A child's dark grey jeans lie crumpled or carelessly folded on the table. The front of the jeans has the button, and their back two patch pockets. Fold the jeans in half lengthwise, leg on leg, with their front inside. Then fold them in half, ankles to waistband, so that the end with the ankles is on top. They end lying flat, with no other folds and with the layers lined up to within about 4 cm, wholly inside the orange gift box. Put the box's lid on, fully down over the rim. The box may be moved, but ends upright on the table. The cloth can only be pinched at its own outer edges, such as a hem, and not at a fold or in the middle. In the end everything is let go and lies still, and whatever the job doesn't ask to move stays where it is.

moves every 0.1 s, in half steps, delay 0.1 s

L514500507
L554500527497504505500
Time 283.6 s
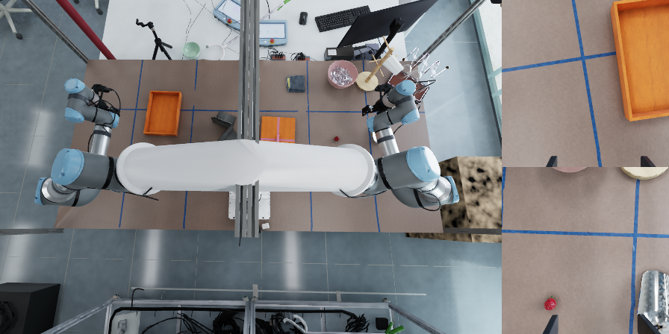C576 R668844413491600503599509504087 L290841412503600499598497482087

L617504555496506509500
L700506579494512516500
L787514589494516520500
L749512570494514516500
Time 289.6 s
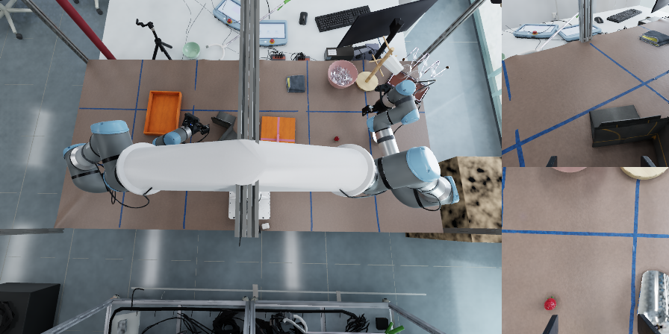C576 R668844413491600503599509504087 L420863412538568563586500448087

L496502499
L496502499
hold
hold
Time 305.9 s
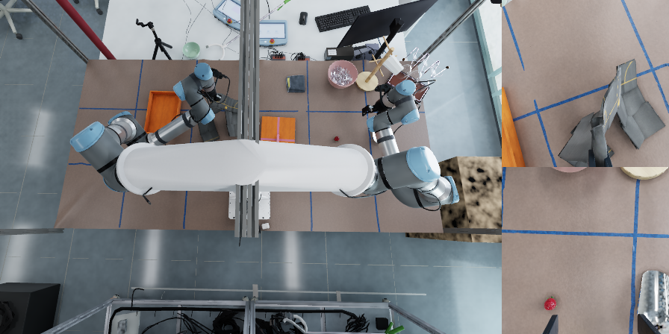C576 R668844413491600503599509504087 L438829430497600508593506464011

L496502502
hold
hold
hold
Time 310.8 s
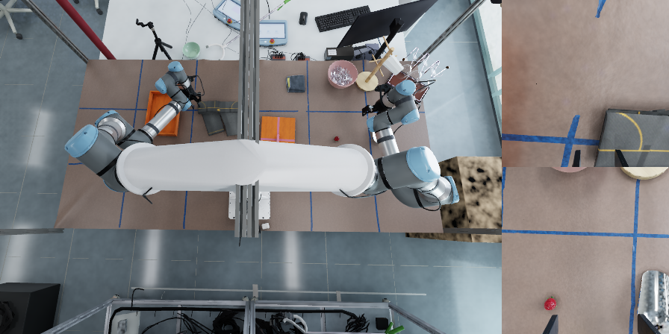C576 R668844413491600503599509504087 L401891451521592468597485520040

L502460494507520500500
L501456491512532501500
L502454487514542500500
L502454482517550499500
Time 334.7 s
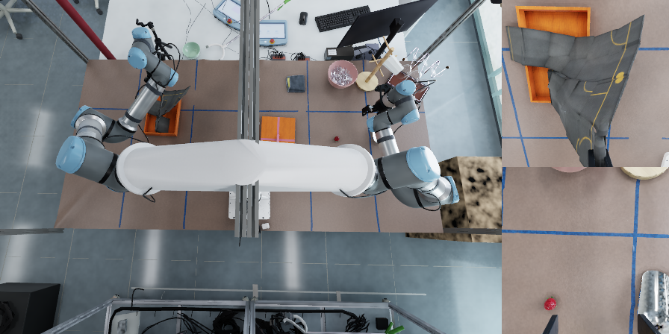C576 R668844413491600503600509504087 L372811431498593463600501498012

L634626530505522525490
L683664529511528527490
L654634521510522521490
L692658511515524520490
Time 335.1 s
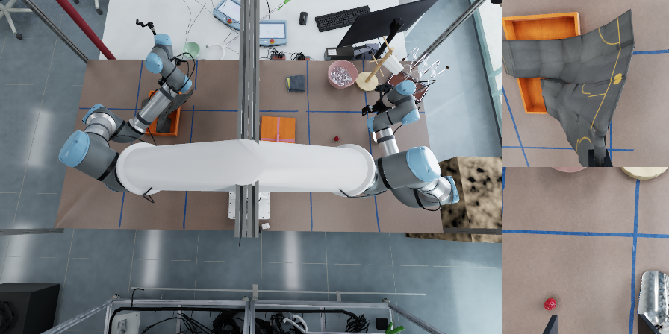C576 R668844413491600503600509504087 L386824434487593465599510490012

L734678496520524516490
L696646492518520512490
L744670471524522507490
L686624470519516503490
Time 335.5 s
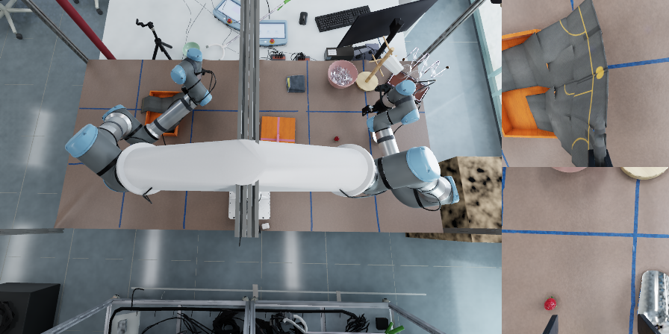C576 R668844413491600503600509504087 L410844434477593473596519481012

L737648444523516498490
L684610452517512497490
L739634417523512491490
L685602432518508491490
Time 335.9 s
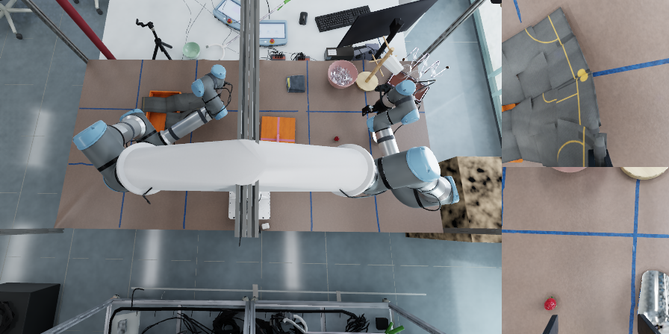C576 R668844413491600503600509504087 L438862429475595483595521476012

L737622394521508483490
L685590414516504487490
L730604375516504480490
L677574402513502484490
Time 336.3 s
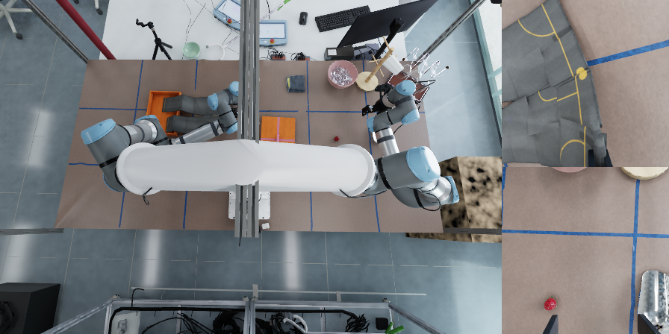C576 R668844413491600503600509504087 L460874419479597491595518475012

L713582366513500477490
L728580340513498473490
L686562367511498476490
L685556357509496475490
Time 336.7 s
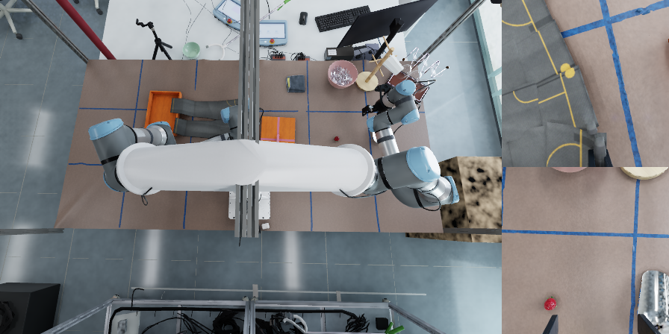C576 R668844413491600503600509504087 L484884404487599497596512475012

L661544367507496476490
L631532388504496479490
L592520420503496485490
L557510451501498491490
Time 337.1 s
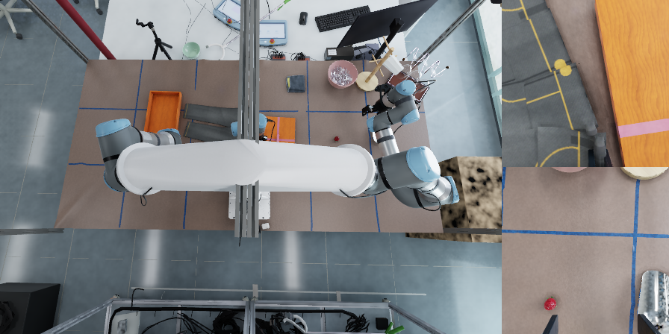C576 R668844413491600503600509504087 L504891388497600500597503477012

L531504475
L518500488
L511498495
L506498499
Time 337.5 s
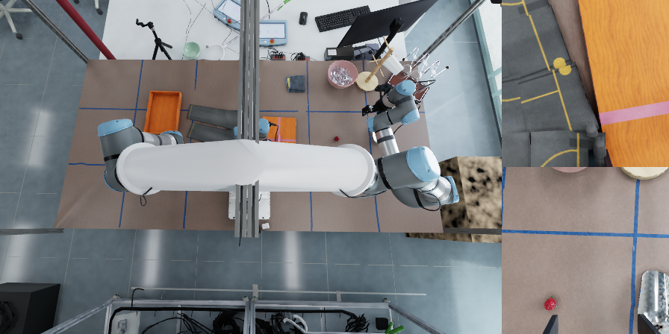C576 R668844413491600503600509504087 L509892384500600500597500477012

L504498501
hold
hold
hold
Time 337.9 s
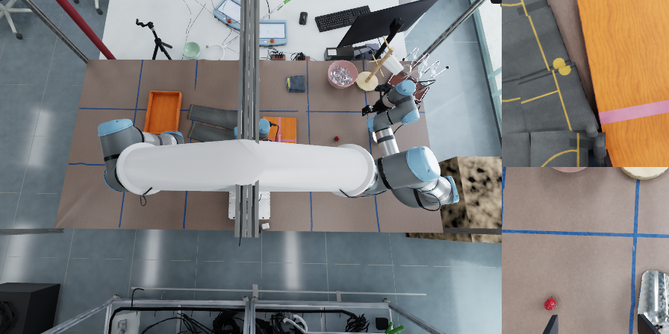C576 R668844413491600503600509504087 L510892383500600500597500477012

hold
hold
L497500501500500500528
L497500501500500500528
L499500502500500500528
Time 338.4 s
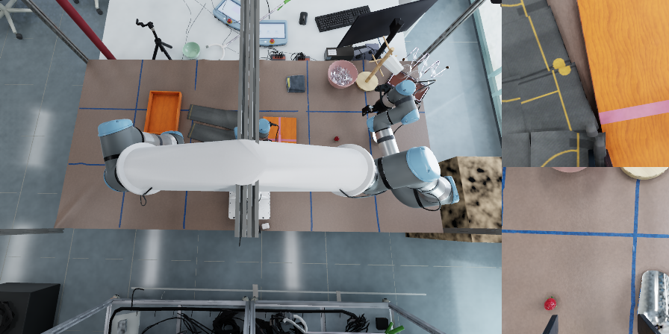C576 R668844413491600503600509504087 L510891383500600500597500477012

L499500502500500500528
L499500502500500500522
L499500502500500500507
hold
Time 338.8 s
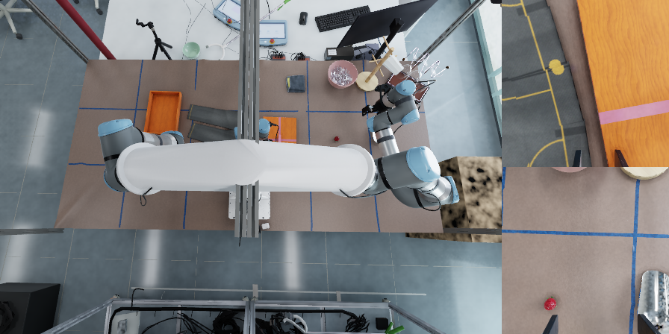C576 R668844413491600503600509504087 L510891383500600500597500477040

hold
hold
hold
hold
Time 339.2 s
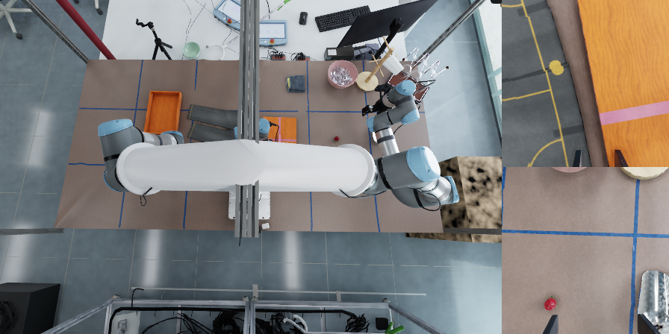C576 R668844413491600503600509504087 L509891384500600500597500477040

hold
hold
R497474501500502500460 L496474499
R494448498500504500460 L493448500
R475424498500512500460 L469424506500494500500
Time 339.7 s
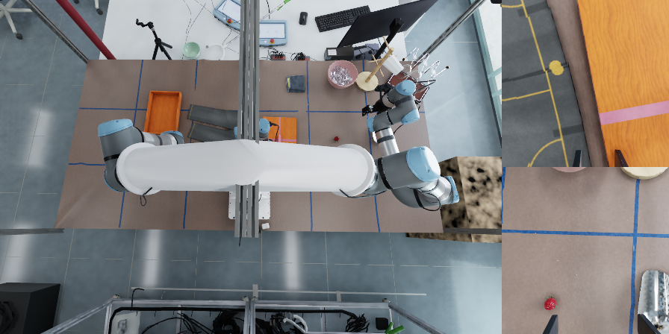C576 R668844413491600503600509503087 L509891384500600500597500477040

R456406494498520499490 L447410510500488500500
R427398490498534499463 L413400519500482500500
R406394485497544498479 L385398524500476500500
R390392481497552498492 L363394529500472500500
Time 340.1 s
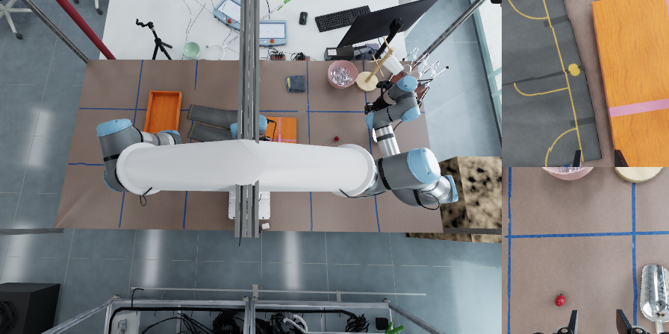C576 R663834412491600503599509496047 L504881385500600500598500481040

R379392479497558498492 L352394531500470500500
R403418483497544498500 L383418523500476500500
R401418482497546498500 L381418524500476500500
R399416483498548496500 L378418524500476500500
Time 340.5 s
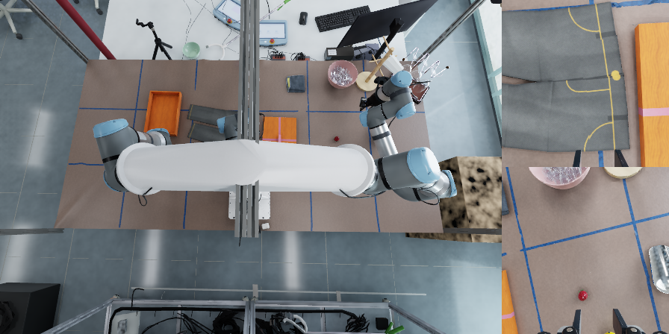C576 R651822410493600503596508474039 L488869388500600500600500492040

R387408482498554496500 L366410528500472500500
R378402481498558496500 L353402532500470500500
R405422484497544498500 L385422524500476500500
R403420483497546498500 L382420525500476500500
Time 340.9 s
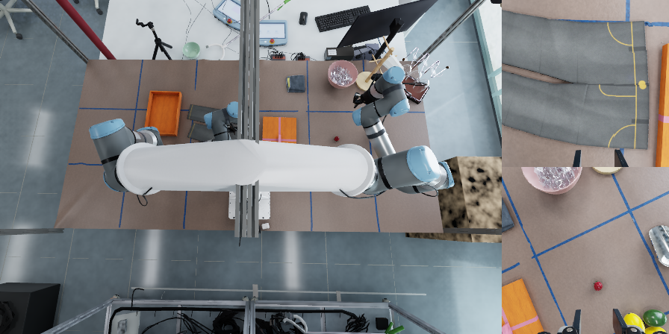C576 R638811408495600503589506454039 L473858392500600500600500503040

R400418481497548498500 L378418524500476500500
R388410480497552498500 L366408528500472500500
R379402479497558498500 L355402530500470500500
R406422483497544498500 L386422522499476502500
